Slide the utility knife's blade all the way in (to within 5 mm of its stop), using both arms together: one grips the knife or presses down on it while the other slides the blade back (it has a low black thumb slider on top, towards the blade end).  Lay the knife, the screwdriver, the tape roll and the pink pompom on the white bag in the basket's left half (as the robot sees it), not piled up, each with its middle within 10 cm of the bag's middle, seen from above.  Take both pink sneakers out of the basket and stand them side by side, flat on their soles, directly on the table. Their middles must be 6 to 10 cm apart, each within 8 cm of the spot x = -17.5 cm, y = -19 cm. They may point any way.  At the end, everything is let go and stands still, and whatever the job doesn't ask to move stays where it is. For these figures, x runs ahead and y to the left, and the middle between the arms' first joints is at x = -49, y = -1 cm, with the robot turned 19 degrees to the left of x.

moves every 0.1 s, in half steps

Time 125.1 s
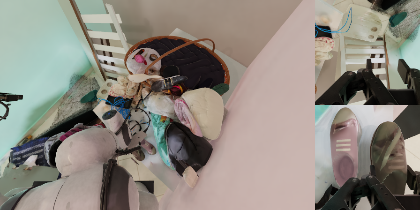C564 R464733287520594472437491423047e464576238 L339646332507588546401500515045e306596186

R508530501
R506524504
R506518506
R506512506
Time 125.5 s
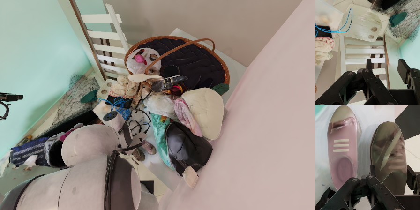C564 R464735287520594472437491423047e465576242 L339646332507588546401500515045e306596186

R506510506
R507508508
R507508508
R507508508
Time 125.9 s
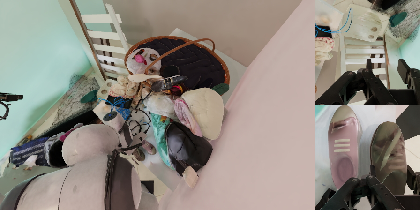C564 R464736287521594473437492423047e465576242 L339646332507588546401500515045e306596186

R504508504
R502506502
hold
hold
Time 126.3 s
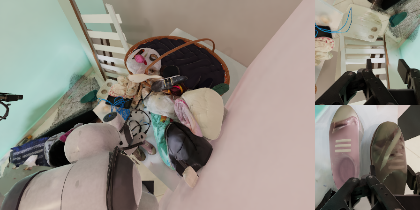C564 R465737287521594473437493423047e465577243 L339646332507588546401500515045e306596186

hold
hold
hold
hold
R502498500500500500514
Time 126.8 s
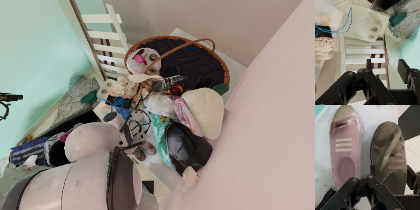C564 R465737288521594473437493423047e465577244 L339646332507588546401500515045e306596186

R502498500500500500510
R502498500500500500510
R502498500500500500505
hold
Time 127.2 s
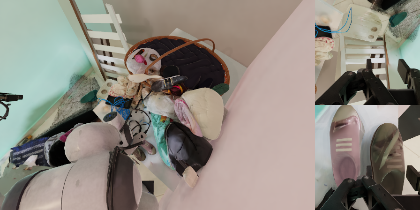C564 R465737288521594473437493423057e465577243 L339646332507588546401500515045e306596186

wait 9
R496482502
R491464507
R485440513
R477418518
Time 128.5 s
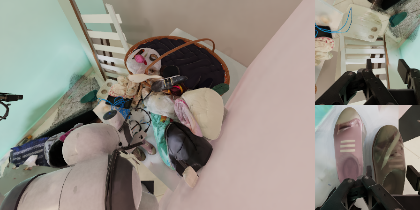C564 R465735289522594473436493423057e465576242 L339646332507588546401500515045e306596186

R474402522506500502500
R474392524510500501500
R484380527516502503500
R492370531518504503500
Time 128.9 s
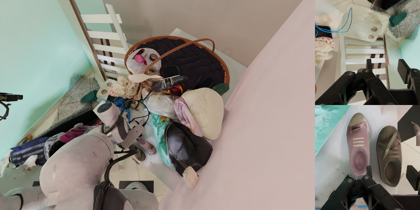C564 R465719295524594477435498424057e463575226 L339646332507588546401500515045e306596186

R498370530520506502500
R498374530520506504500
R496392524518504505500
R491408519515504507500
